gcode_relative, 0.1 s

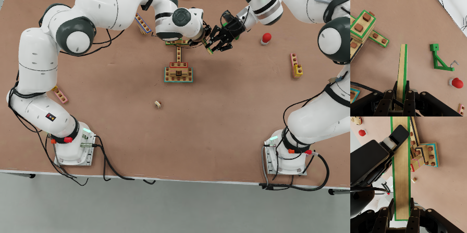R 393 -131 230, -44 74 -51, -27 -65 -71, 32. L 495 -105 169, 42 -32 -85, 43 -76 50, 16. Camera -307 -3 1138, 36 2 -93, 5 -100 -1

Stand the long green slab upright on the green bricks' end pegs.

T1 G91 G1 X0.0 Y0.0 Z0.0 A0.0 B0.0 C0.0 S0.1
T2 G91 G1 X0.0 Y0.0 Z0.0 A0.0 B0.0 C0.0 S0.1
